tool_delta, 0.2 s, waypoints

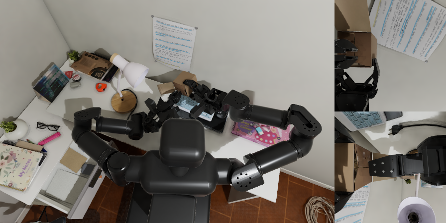R 110 870 608, -70 33 63, -29 -94 18, 81. L 66 875 574, 61 -17 78, 70 -35 -62, 10. Camera 1064, 1 88 47, 100 -1 0

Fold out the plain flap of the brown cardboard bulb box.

R498505501500500486495 L499501506500500500499
